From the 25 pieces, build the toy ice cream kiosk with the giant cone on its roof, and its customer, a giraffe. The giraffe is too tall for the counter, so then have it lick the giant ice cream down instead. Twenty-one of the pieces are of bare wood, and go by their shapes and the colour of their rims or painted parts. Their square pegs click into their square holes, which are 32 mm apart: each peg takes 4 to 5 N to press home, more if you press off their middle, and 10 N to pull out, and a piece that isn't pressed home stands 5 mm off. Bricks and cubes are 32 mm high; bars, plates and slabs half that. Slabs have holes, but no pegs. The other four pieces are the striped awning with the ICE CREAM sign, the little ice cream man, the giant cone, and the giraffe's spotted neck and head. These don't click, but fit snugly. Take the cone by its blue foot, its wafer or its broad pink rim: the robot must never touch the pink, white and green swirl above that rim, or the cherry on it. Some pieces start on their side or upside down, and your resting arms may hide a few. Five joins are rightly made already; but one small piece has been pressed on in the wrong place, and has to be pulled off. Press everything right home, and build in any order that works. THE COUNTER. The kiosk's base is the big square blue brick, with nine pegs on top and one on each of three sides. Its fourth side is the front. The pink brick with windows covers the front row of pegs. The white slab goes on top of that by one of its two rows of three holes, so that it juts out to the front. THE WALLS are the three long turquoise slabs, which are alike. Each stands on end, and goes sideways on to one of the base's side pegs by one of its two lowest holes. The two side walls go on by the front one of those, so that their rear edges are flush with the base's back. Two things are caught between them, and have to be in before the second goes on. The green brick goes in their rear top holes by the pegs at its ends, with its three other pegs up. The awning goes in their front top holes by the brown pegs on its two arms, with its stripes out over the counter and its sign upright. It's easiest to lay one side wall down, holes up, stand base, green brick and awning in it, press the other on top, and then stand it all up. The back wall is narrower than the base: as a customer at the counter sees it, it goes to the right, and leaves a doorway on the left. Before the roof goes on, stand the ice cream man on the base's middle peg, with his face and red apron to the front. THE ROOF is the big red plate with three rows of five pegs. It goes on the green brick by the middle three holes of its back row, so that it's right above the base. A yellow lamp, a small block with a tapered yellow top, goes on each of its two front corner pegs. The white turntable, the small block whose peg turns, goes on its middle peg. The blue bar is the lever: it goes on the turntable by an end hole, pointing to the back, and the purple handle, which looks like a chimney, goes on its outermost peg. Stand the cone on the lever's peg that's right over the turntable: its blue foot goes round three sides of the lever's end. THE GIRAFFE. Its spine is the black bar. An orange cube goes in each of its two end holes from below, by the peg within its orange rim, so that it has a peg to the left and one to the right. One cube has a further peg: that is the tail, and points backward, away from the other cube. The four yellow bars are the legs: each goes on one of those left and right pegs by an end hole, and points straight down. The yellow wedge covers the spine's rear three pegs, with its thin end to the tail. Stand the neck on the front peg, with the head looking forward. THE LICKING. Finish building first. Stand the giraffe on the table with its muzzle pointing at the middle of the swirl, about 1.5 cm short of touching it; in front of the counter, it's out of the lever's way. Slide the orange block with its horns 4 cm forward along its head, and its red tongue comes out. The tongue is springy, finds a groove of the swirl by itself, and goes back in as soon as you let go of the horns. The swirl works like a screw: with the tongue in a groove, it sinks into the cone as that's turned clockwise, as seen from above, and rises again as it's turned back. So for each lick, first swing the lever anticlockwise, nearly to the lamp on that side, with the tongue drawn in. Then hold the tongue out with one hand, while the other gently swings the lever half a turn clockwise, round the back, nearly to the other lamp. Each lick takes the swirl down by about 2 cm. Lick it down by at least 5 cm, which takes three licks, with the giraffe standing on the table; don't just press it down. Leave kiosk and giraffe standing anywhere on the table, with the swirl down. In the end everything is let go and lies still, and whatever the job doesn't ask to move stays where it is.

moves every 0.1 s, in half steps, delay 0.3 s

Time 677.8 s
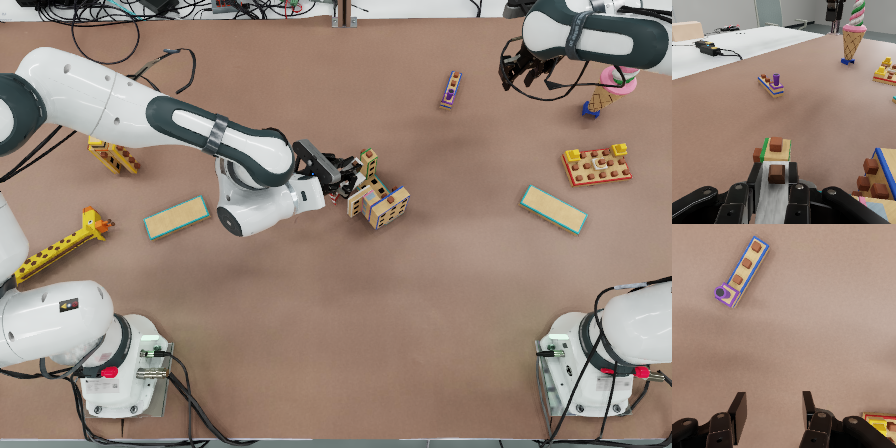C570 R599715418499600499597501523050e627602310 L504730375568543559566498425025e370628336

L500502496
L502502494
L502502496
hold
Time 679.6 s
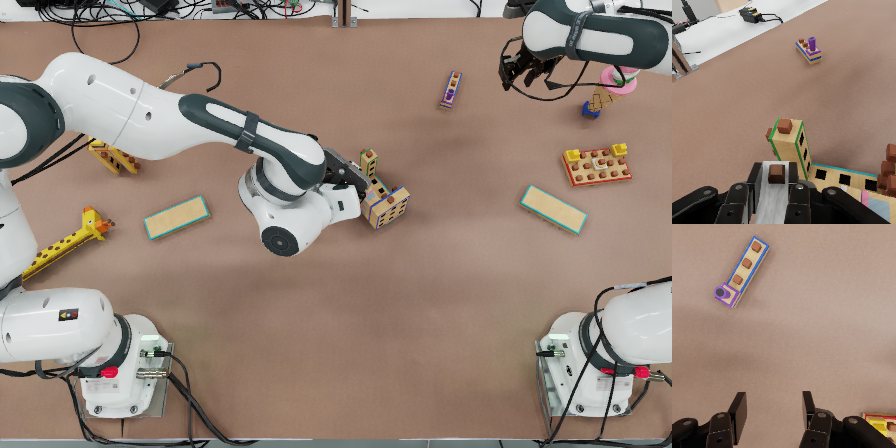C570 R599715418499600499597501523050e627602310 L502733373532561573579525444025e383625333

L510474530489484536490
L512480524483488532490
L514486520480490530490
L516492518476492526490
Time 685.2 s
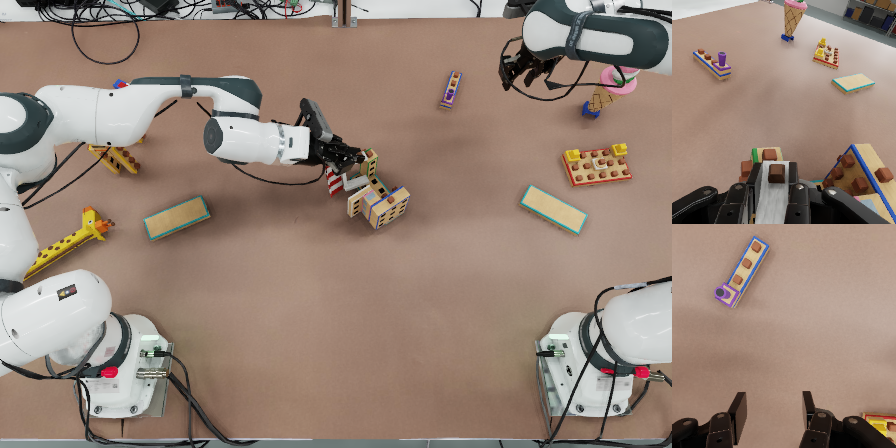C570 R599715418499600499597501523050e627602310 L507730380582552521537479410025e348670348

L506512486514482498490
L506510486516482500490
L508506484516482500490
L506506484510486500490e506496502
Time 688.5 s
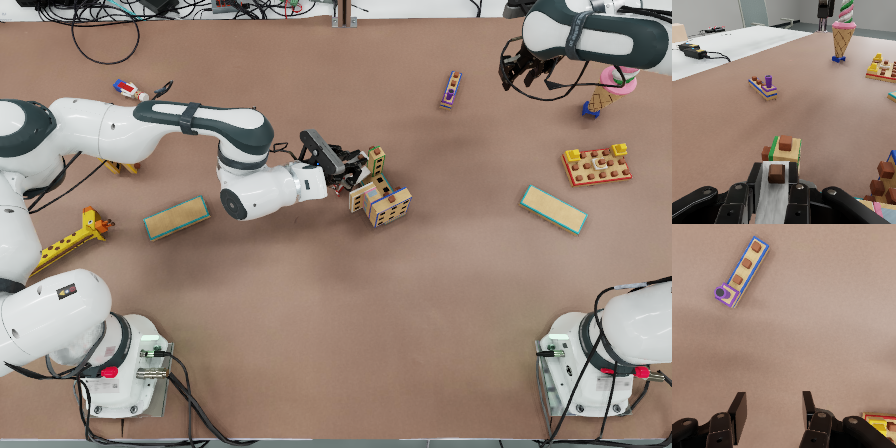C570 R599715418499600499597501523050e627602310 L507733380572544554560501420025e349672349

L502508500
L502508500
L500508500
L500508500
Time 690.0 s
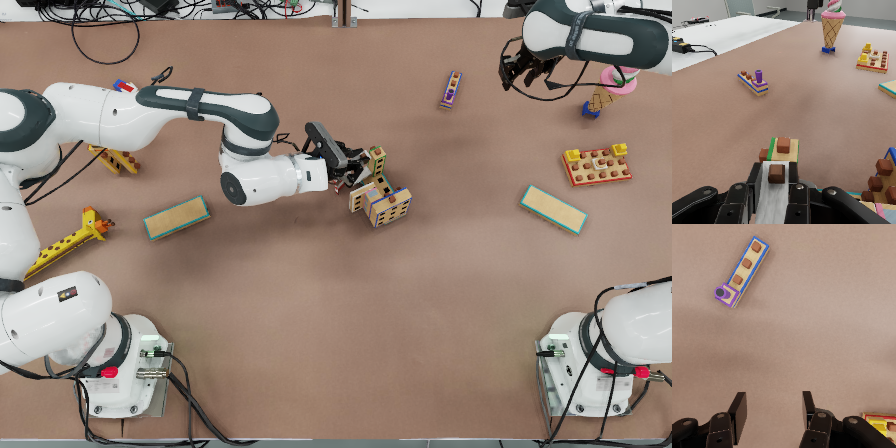C570 R599715418499600499597501523050e627602310 L509733381574550546553500415025e353664349

L506518504498506506490
L502518502500504506490
L500516502
L500516502
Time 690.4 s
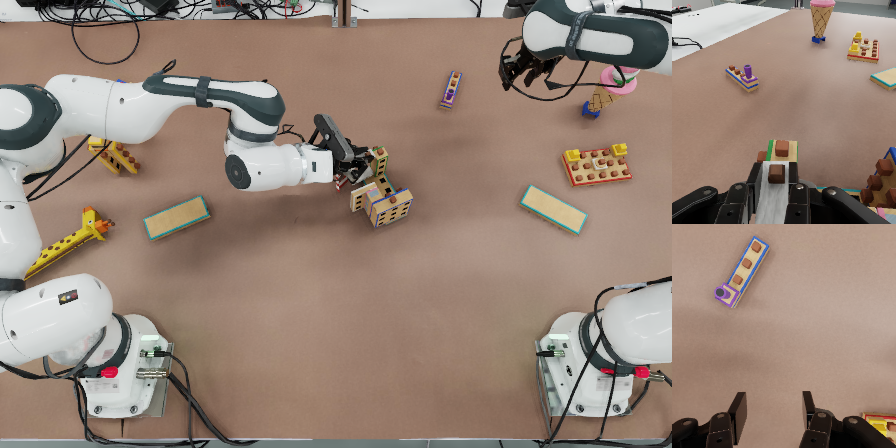C570 R599715418499600499597501523050e627602310 L512733382574553541548500413025e357661349

L500516502
L500516502
L500516502
L498516502
L498516502
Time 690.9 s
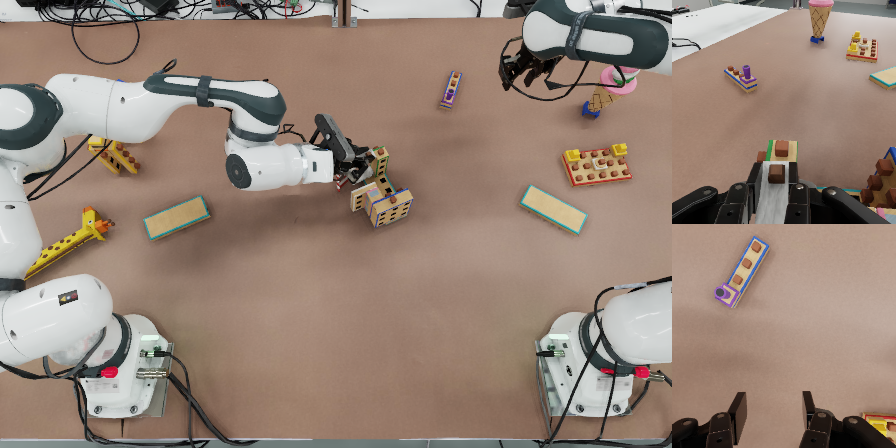C570 R599715418499600499597501523050e627602310 L512733382574554541548501412025e357661349

L498516502
L504516502498504504490
L510516502498508506490
L516516504500510506490
L514516502500508504490
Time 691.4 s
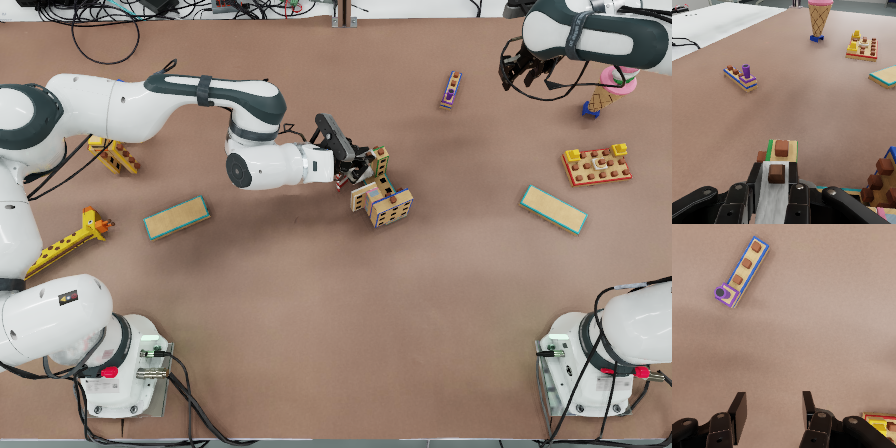C570 R599715418499600499597501523050e627602310 L512733382574554540548501412025e358661349

L510516502500506504490
L506516500
L502518500
L500518500
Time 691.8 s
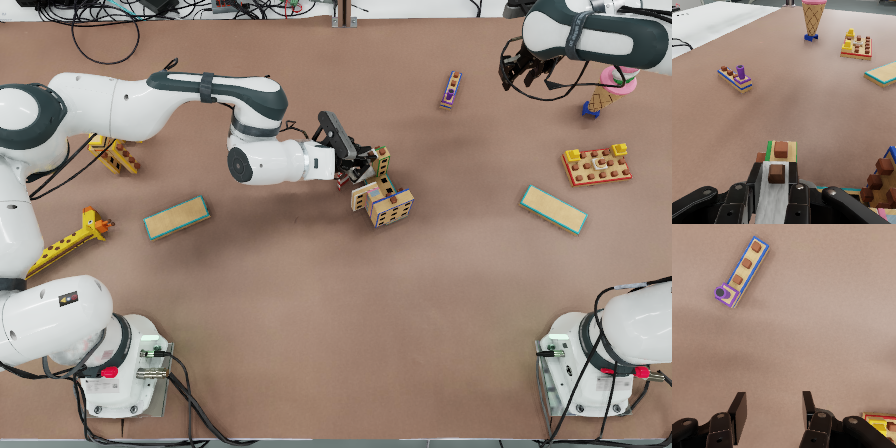C570 R599715418499600499597501523050e627602310 L514733382575554538545501410025e359661350

L500518500
L500518500
L500518500
L500518500
L500518500
L508520504500504504490
L516522506500508506490
L514522506500508506490
L510524506500504504490
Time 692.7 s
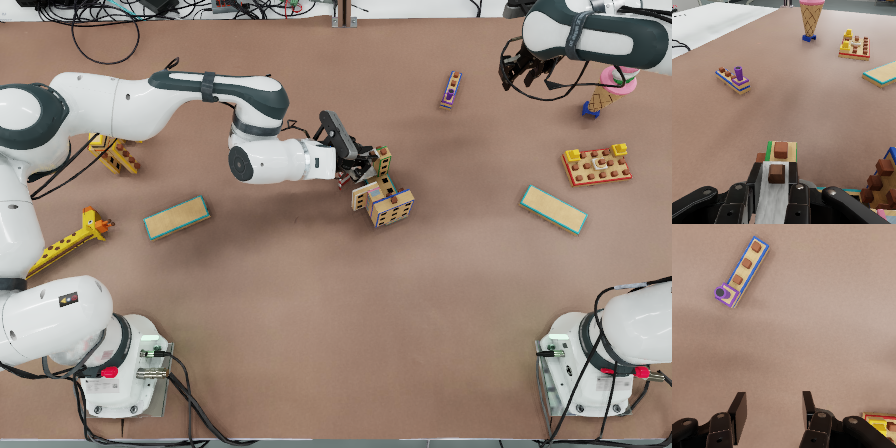C570 R599715418499600499597501523050e627602310 L514733382575554537544501410025e360661350

L506524504
L500526504
L498526504
L498528504
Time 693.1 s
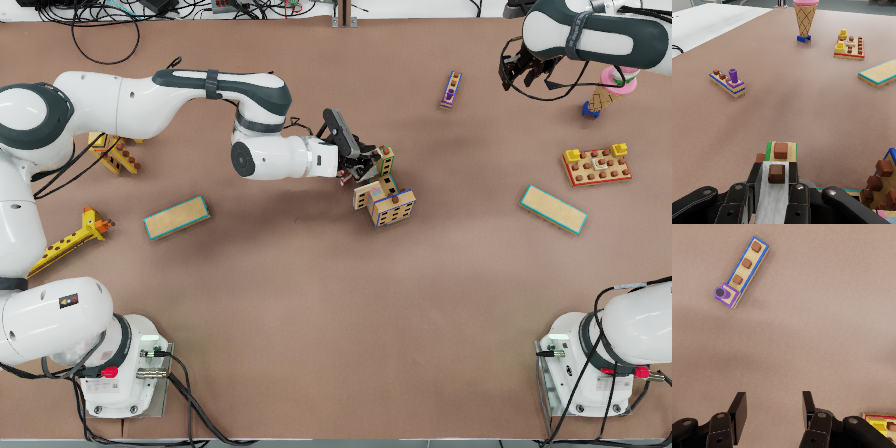C570 R599715418499600499597501523050e627602310 L516733383576554535541501409025e362661350

L498528504
L498530504
L498530504
L498532504
L498532504
L498532504
L498532504
L498534504
L498534504
L498534504
L498534504
L498536504
L498536504
L498536504
L498536504
L498538504
L498538504
L498538504
L498538504
L498540504
L498540504
L498542504
L498544504
L498546504
L498548504
L498552504
L498554502
L498558502
L498560504
L498564504
L498564504
L498562504
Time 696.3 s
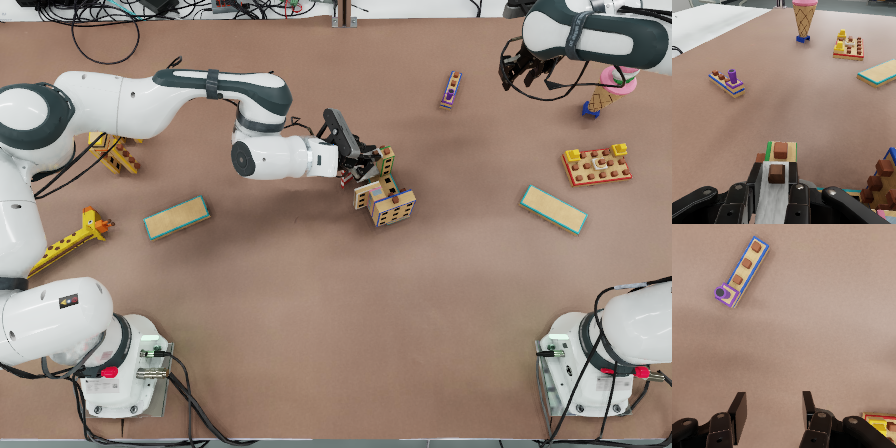C570 R599715418499600499597501523050e627602310 L516733383577554535541501409025e362661350

L498562504
L498562504e500556508
L498562504
L498562504
L498562504
L498562504
L498536500
L498510498498500502490
L498506498
L498502498
L498498498
L498494498
L502500498500502502490
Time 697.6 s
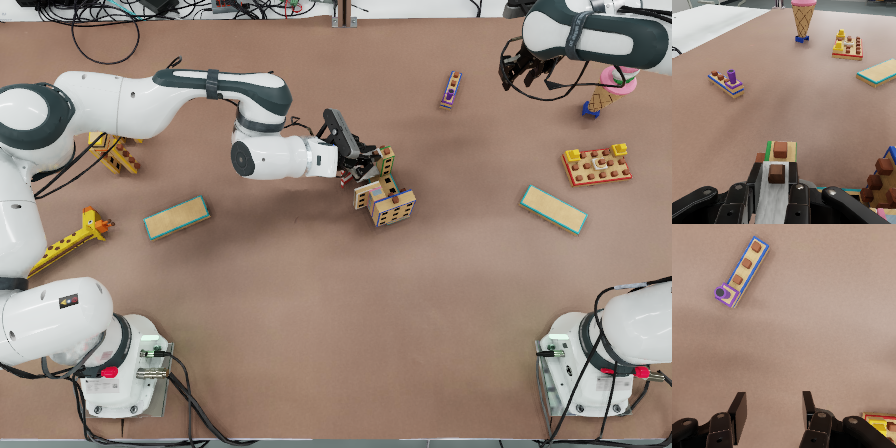C570 R599715418499600499597501523050e627602310 L516733383577554534540501408025e362661350

L504506500500504504490
L508510500500504504490
L510516502500506504490
L510518502500506504490
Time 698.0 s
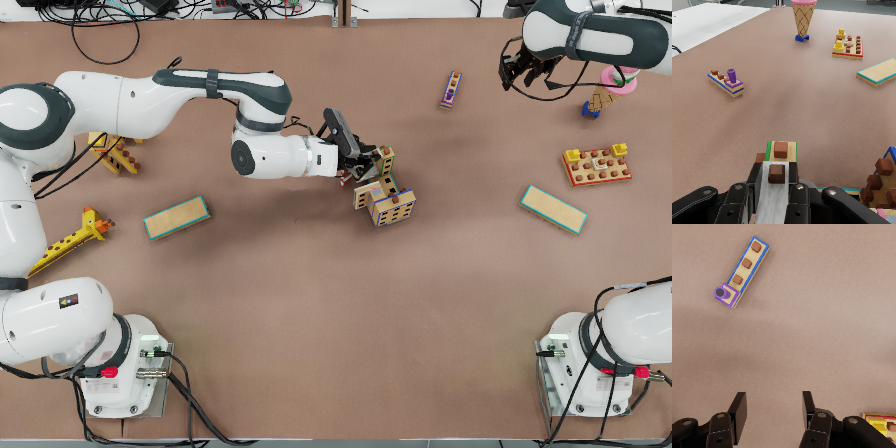C570 R599715418499600499597501523050e627602310 L516733383577554534540501408025e362661350

L506518502
L504518502
L500518502
L500518500
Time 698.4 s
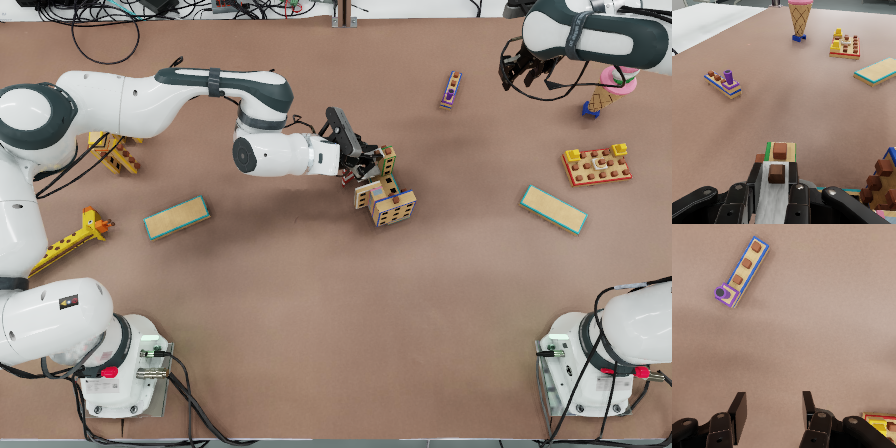C570 R599715418499600499597501523050e627602310 L518733383577555533538501408025e363661350

L498518500
L498518500
L498518500
L498518500
L504518502500504504490
L510518504500508504490
L510520504500508502490
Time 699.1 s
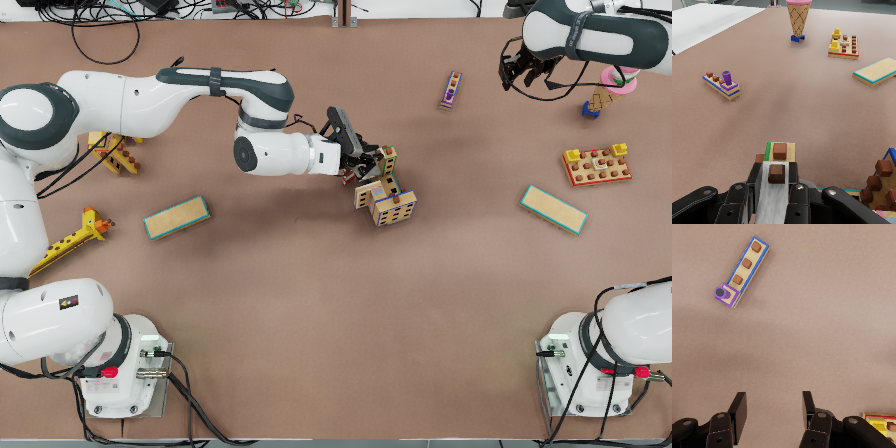C570 R599715418499600499597501523050e627602310 L518733383577555532538501408025e364661350

L506520502
L504520502
L500520502
L500520502
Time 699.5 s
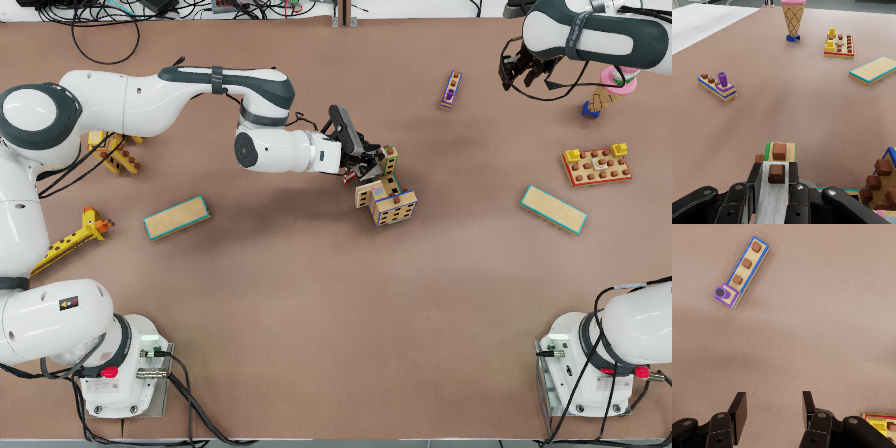C570 R599715418499600499597501523050e627602310 L519733383578555530535501406025e365661350

L500520502
L500520502
L500520502
L500520502
L500520502
L504520502500502504490
L510520504500506504490
L508522504500506504490
L506522504
L502522502
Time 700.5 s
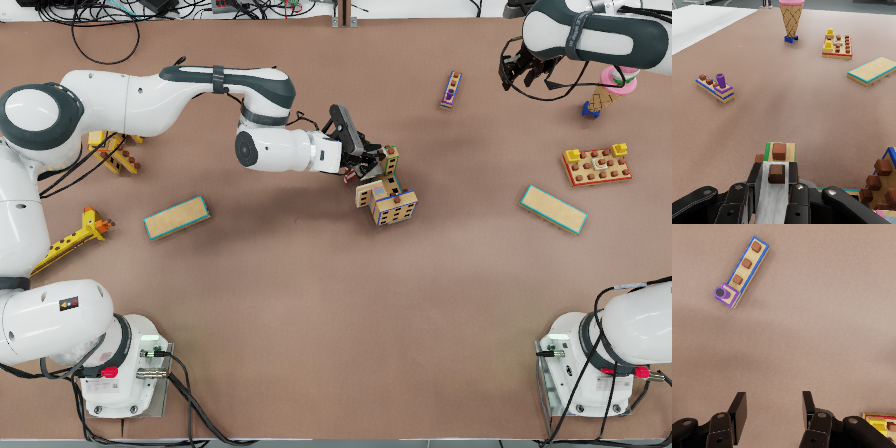C570 R599715418499600499597501523050e627602310 L519733383579555529534501406025e366661350

L500522502
L498522502
L498522502
L498522502
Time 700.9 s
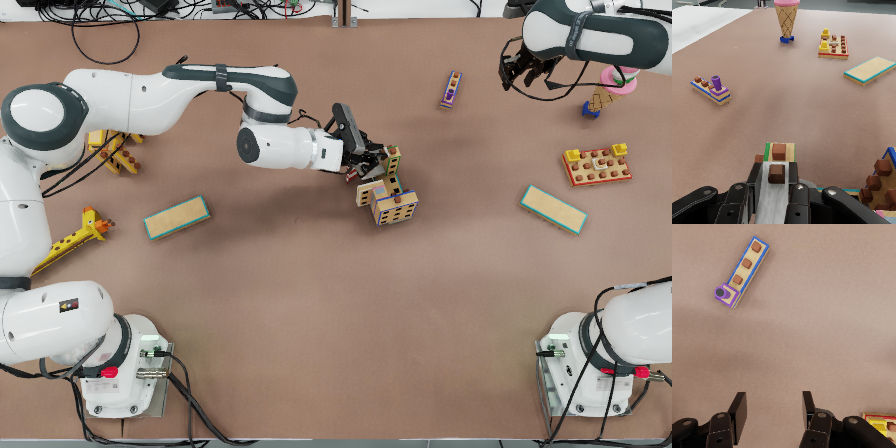C570 R599715418499600499597501523050e627602310 L520733383579554528532502405025e367661350

L498522502
L498522502
L498522502
L504522504498502504490
L508522504498506504490
L508522504498506502490
L506524504
L504524502
L500524502
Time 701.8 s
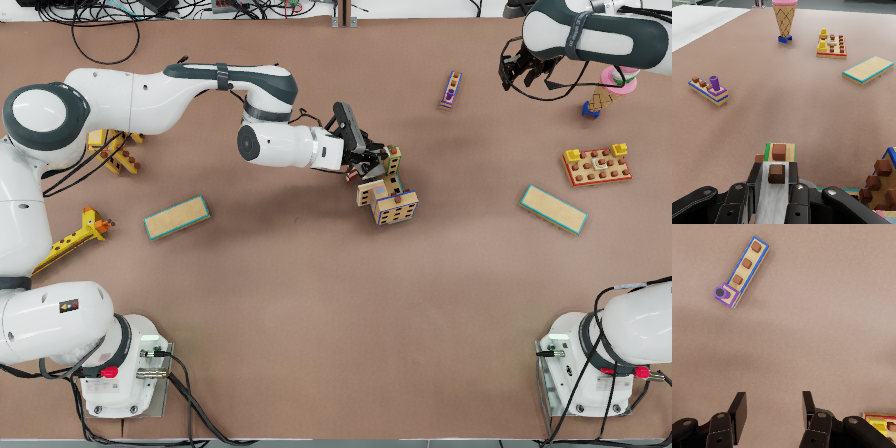C570 R599715418499600499597501523050e627602310 L521733384580555526530501405025e368661350

L498524502
L498524502
L498524502
L498524502
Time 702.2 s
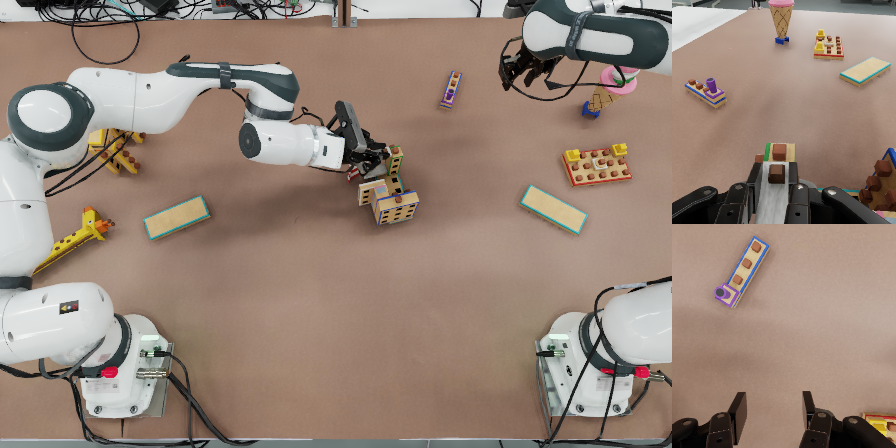C570 R599715418499600499597501523050e627602310 L522733384580554525529501404025e370661350

L498524502
L498524502
L504524502500502504490
L508524504500506504490
L508524504500506504490
L506524502
L502524502
L500524502
L496524502
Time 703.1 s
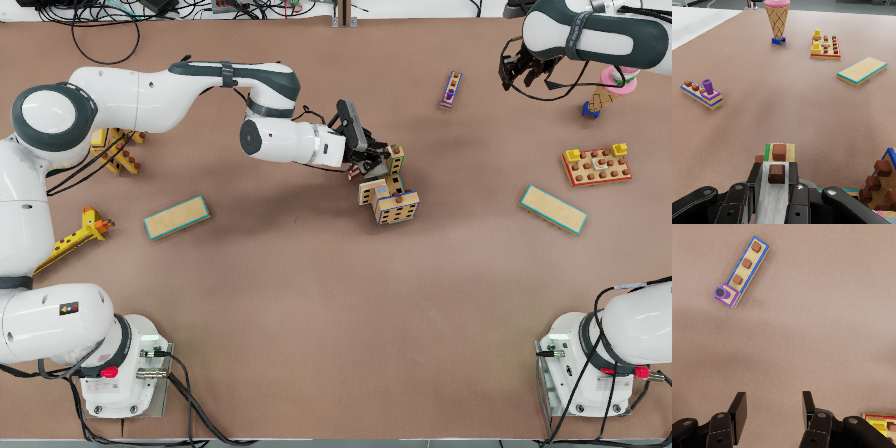C570 R599715418499600499597501523050e627602310 L523733384581554523527501404025e371660350

L496524502
L496524502
L496524502
L496524502
L496524502
L504526506500504504490
L514528510500506504490
L514528508500506504490
L510530508
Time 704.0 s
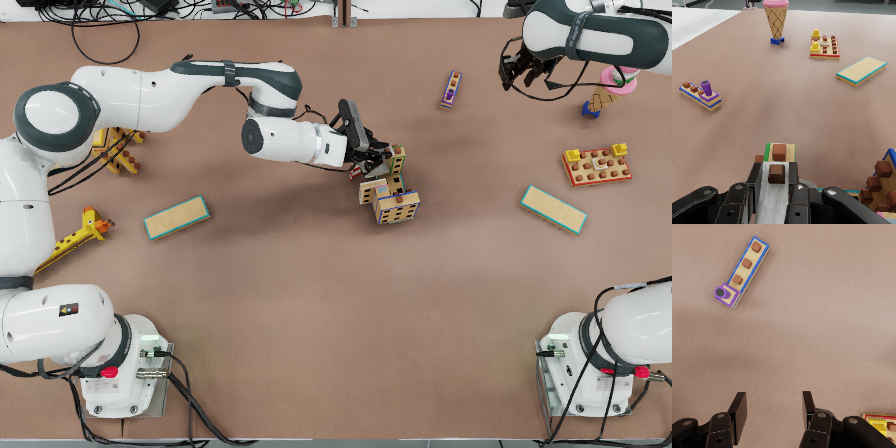C570 R599715418499600499597501523050e627602310 L524733384581555523526501404025e373660350

L504532506
L498532504
L494532504
L492534504
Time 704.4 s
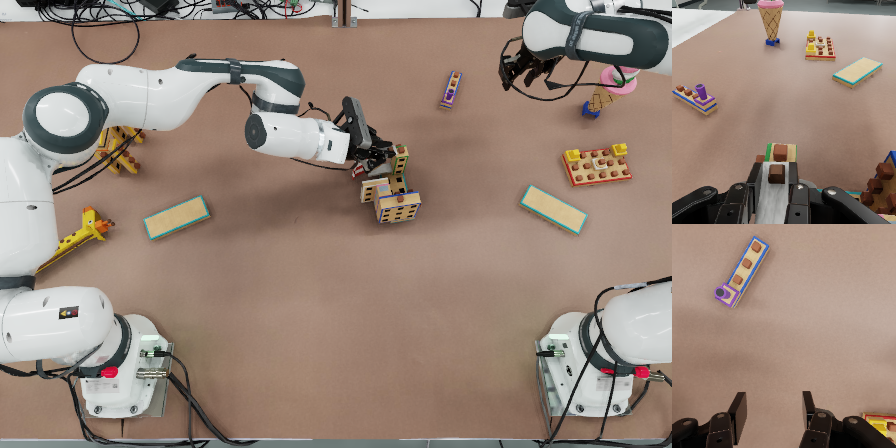C570 R599715418499600499597501523050e627602310 L526733385581554520524501403025e376659350

L492534504
L492536504
L492536504
L492538504
L492538504
L492538504
L492540504
L492540504
L492540504
L492540504
L492542504
L492542504
L492542504
L492542504
L492542504
L492544504
L492544504
L492544504
L492544504
L492546504
L492546504
L492548504
L492550504
L492552504
L492554504
L492558504
L492560504
L492564504
L492568504
L492570504
L492570504
L492570504
L492570504
L492570504
L492570504
L492570504
L492570504
L492570504
L494556502
L498540500
L498528500
L498516500
L496514500498502502490
L494514500500504498490
L492514498500508496490
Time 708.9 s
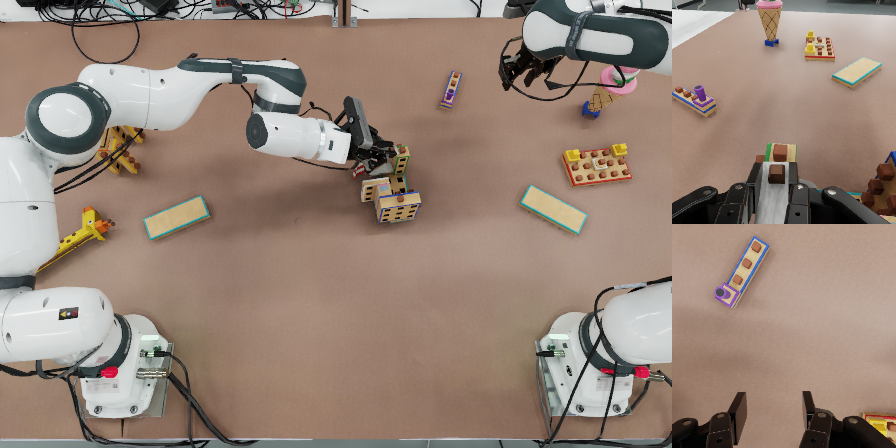C570 R599715418499600499597501523050e627602310 L526733385581554520523501403025e377659350

L488514498500510494490
L488514498500510492490
L490514500500510492490
L494514500500506494490
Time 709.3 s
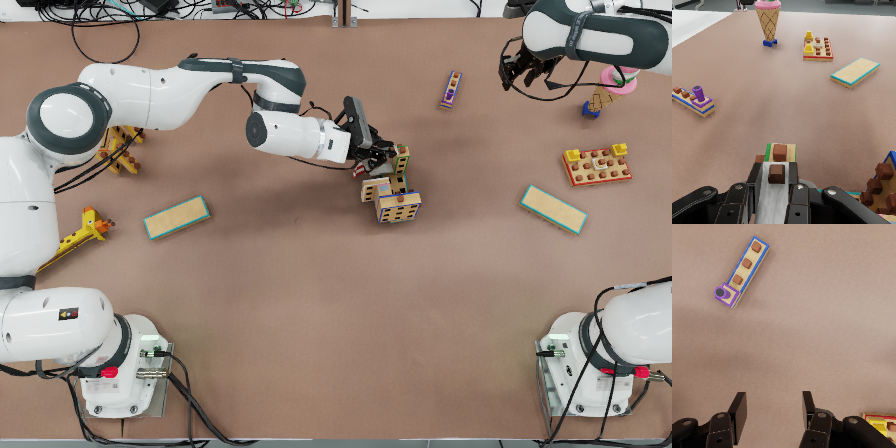C570 R599715418499600499597501523050e627602310 L526732385582554518521501402025e377659350

L496514502500504494490
L498516502
L498516502
L498516502
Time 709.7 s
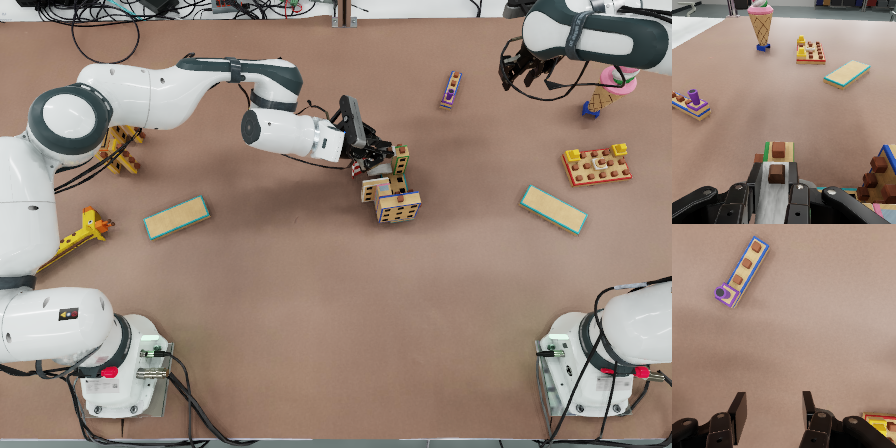C570 R599715418499600499597501523050e627602310 L525732385584552516518500402025e377659350

L498516502
L498516502
L498514502
L498514500
L498510500
L496506498
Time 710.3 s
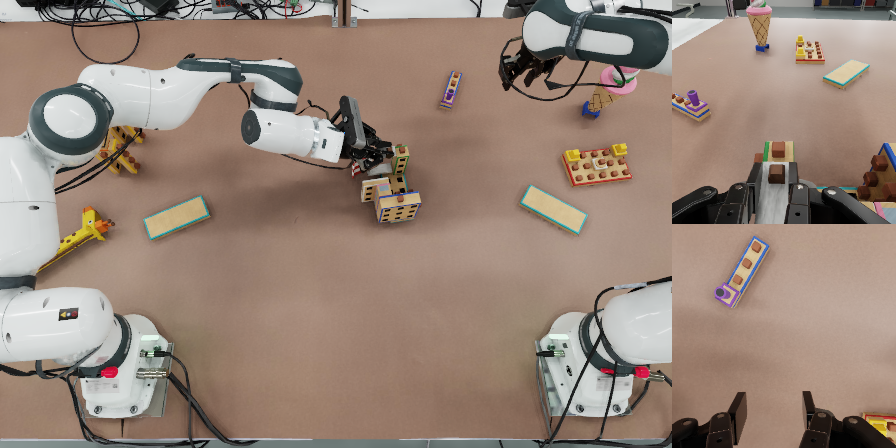C570 R599715418499600499597501523050e627602310 L525733385584551516517501402025e377660350

L498502498
hold
hold
hold
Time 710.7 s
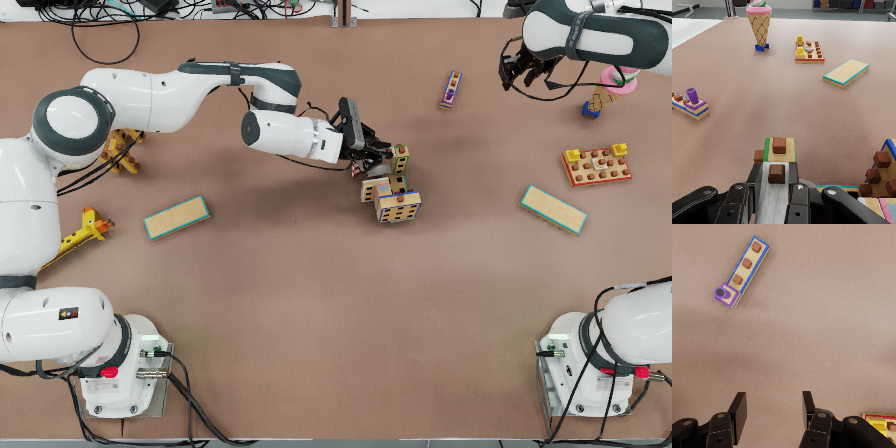C570 R599715418499600499597501523050e627602310 L525734385585551515517500402025e376663350

L498506498500500502490
L498512500
L498518500
L498524500
L498532500
L498538500
L498536500
L498542500
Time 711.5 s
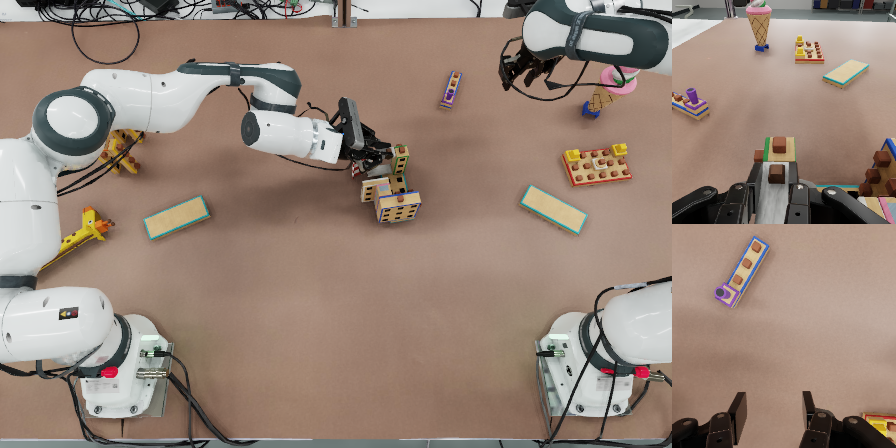C570 R599715418499600499597501523050e627602310 L525735385585551515517501401025e376663351

L498548500
L498550500
L498556500498498506490
L498562498498498506490
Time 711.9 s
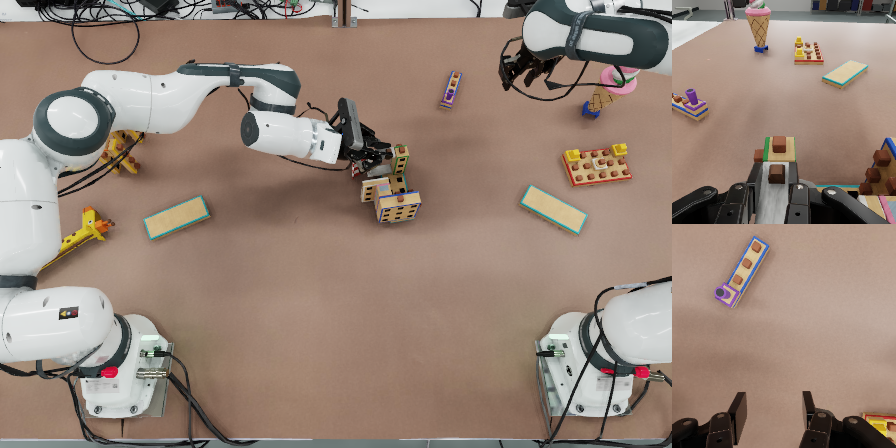C570 R599715418499600499597501523050e627602310 L525735385586550515517501401025e376664351

L498562498498498508490
L498562498500498508490
L498562498500498508490
L498562498500498508490
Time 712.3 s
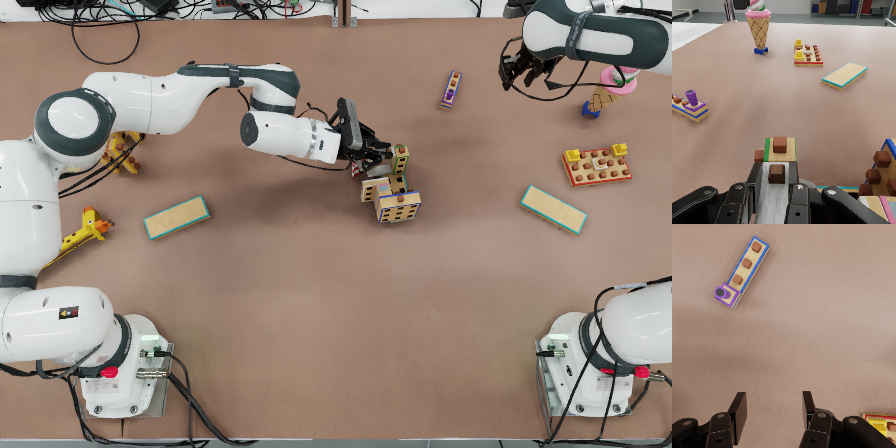C570 R599715418499600499597501523050e627602310 L525735385586549514517500401025e375665351

L496562498500498510490
L496562498500498510490
L496562498500498510490
L496562498500498510490
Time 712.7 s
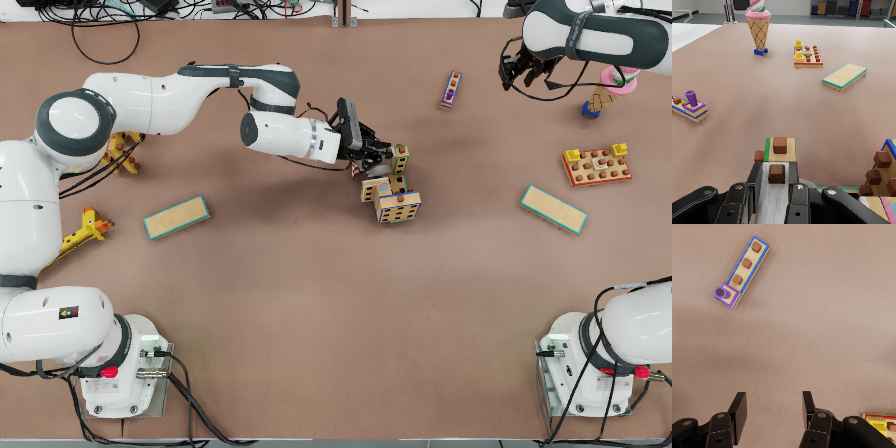C570 R599715418499600499597501523050e627602310 L525735385586548514516500401025e375666351

L496562498500498510490
L496564496500498510490
L496566494502496510490
L498568494504496510490
L498570492504494510490
L496570494502494510490
L494572494500492512490
L494572494498494512490
L494572494496494512490
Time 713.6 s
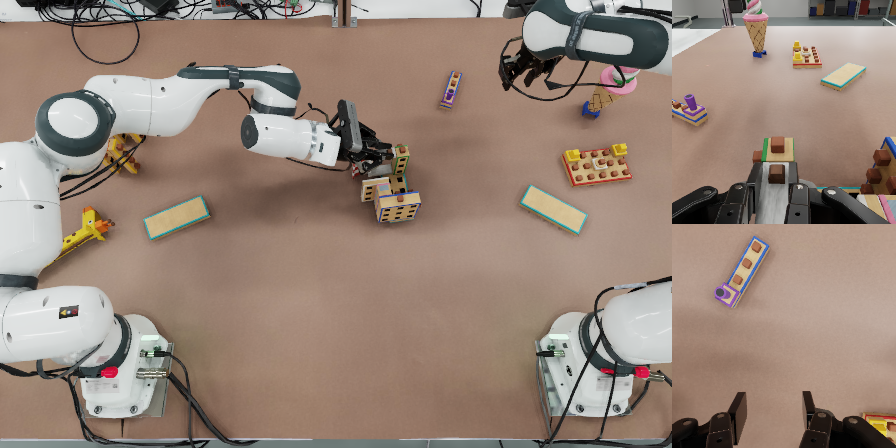C570 R599715418499600499597501523050e627602310 L525735385587547515516503401025e374668351

L494572494496494514490
L494572494496494514490
L494572494496494514490
L494572494496494514490
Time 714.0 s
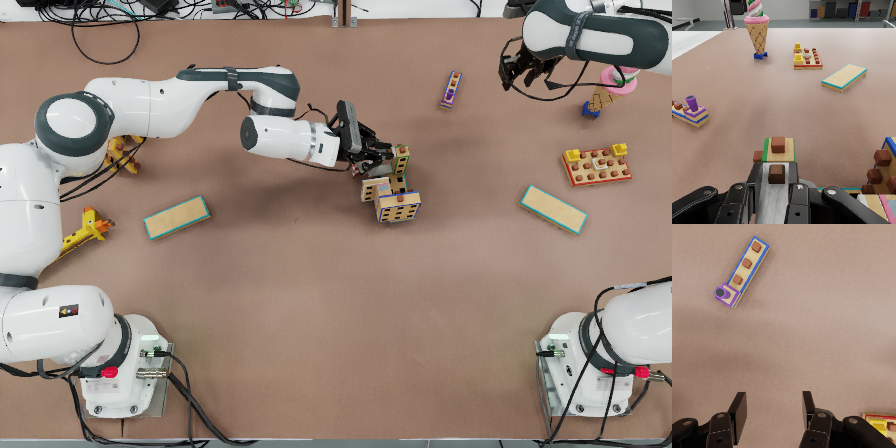C570 R599715418499600499597501523050e627602310 L525735385587547515516503401025e373669351

L494572494496494514490
L494572494496494514490
L494572494496494514490
L494572494496494514490
L496560496498496512490
L498548498498498510490
L498536498498498508490
L500524500498500506490
L500524500498500506514
L500524500498500506513
L500524500498500506513
L502522498498500506507
L502518496498500506500
L502518492498500506500
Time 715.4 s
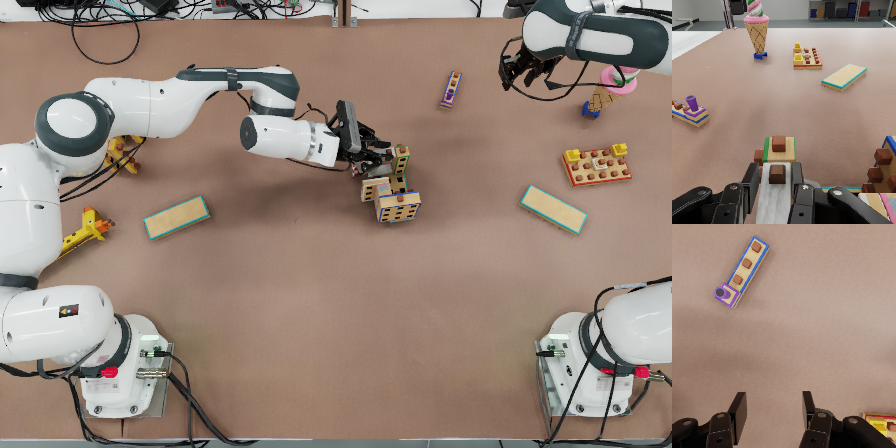C570 R599715418499600499597501523050e627602310 L525735385587547515516503401038e374669351

L500518492
L498518492
L498516492
L498516492
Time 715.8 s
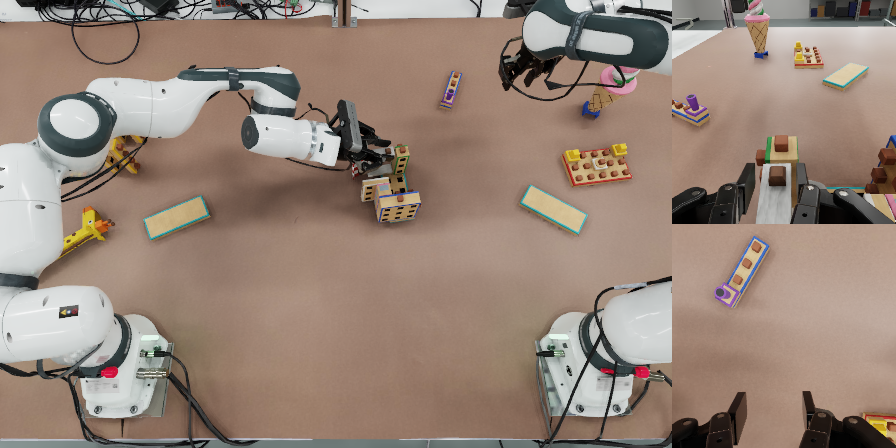C570 R599715418499600499597501523050e627602310 L525736386587547515516503401038e374669351

L498516492
L498516492
L498516492
L494510492
L490502492
L486490494
L482478492
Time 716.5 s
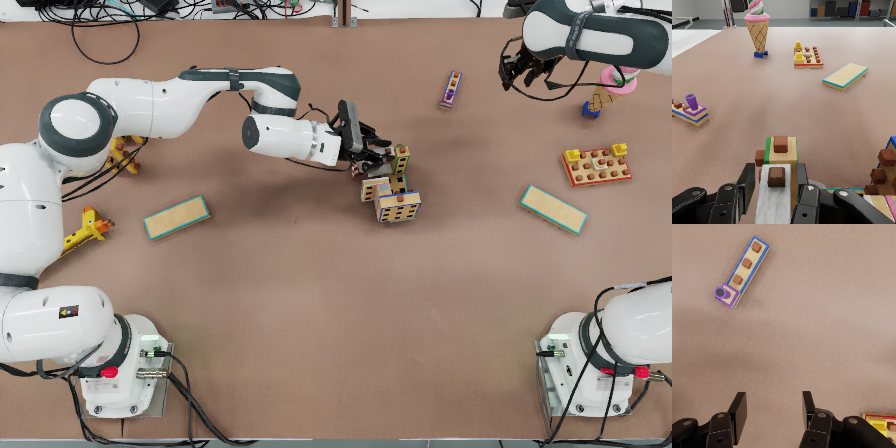C570 R599715418499600499597501523050e627602310 L526736386587547515516503401038e375669351

L476460492
L470442490
L464424487
L456414487
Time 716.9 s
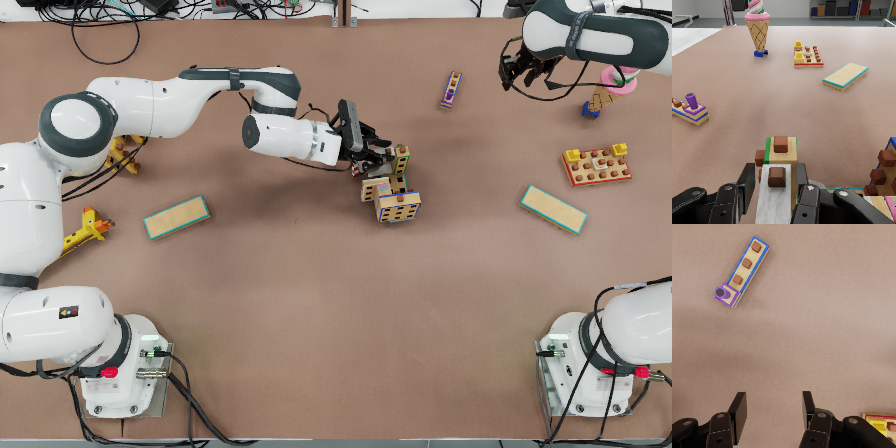C570 R599715418499600499597501523050e627602310 L525735386587548515516502401038e375667351

L458434487500498506500
L462460487500498506500e474432486
L470482486498498506500
L476494484496498506500
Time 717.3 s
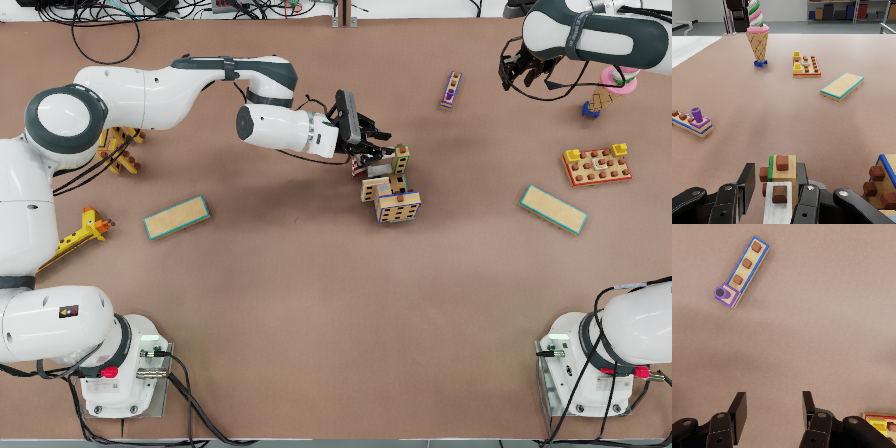C570 R599715418499600499597501523050e627602310 L524724386587547515515504401038e374660350

L480498486494498504500
L482496488494498504500e486480496
L484492490
L484490490
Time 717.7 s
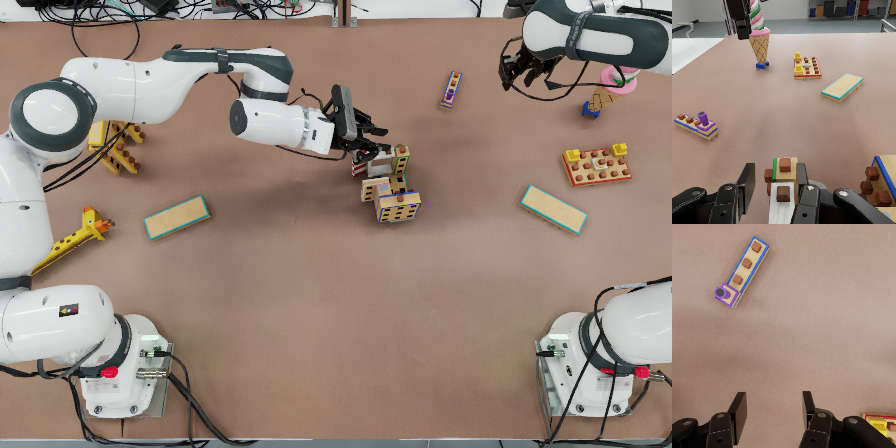C570 R599715418499600499597501523050e627602310 L522723385586548515515505401038e373656349

L484492490
L484492490
L484492492
L482490492
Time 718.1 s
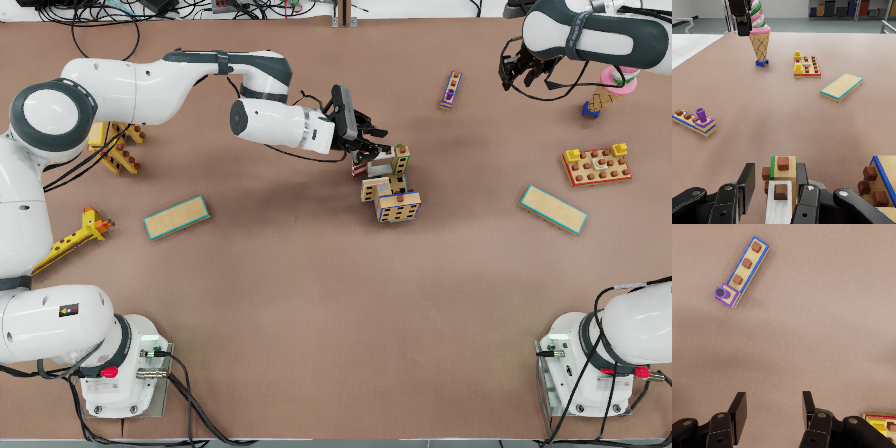C570 R599715418499600499597501523050e627602310 L522723385586548515515502401038e372656349

L482490492
L482490492
L484490492
L484490492
L484490492
L484490492
L484490492
L484490494
L488492496
L492494498
L498496498
